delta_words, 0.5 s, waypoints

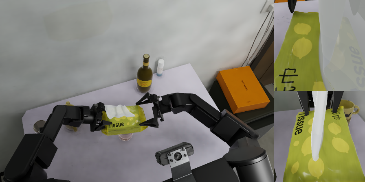R 38 977 513, -92 36 -14, -15 0 99, 99. L -84 1000 496, 88 45 14, 16 -1 -99, 46. Camera 1188, 2 84 54, 100 -2 0

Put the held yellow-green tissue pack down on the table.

R right 44 up 24 away 93 tipaway 1 cw 18 tipleft 3 close 33 L left 53 down 4 near 26 ccw 2 tipright 1 close 39
